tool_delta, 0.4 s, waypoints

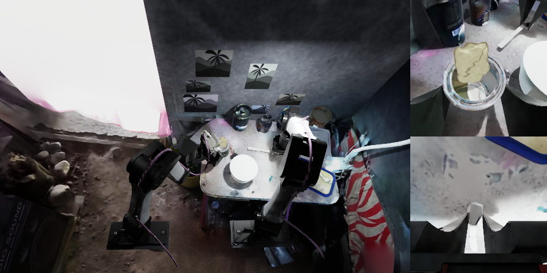R 336 951 457, 19 98 -5, -19 -1 -98, 22. L 88 922 465, 83 15 54, 55 0 -84, 71. Camera 975, 2 87 49, 100 -2 0

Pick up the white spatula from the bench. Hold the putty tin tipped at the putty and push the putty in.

R501502504500501501478 L485496502503497499459
